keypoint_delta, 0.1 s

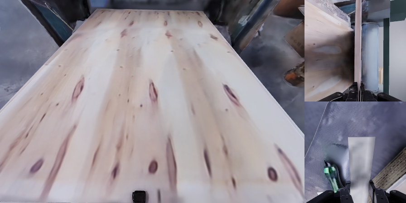R 495 739 68, -23 88 41, -87 0 -49, 35. L -20 304 -87, 1 38 93, 1 -93 38, 6. Camera 866, 1 94 34, 100 -1 0

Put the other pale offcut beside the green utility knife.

R501512500468500483529500518 L500500500500506498500494503
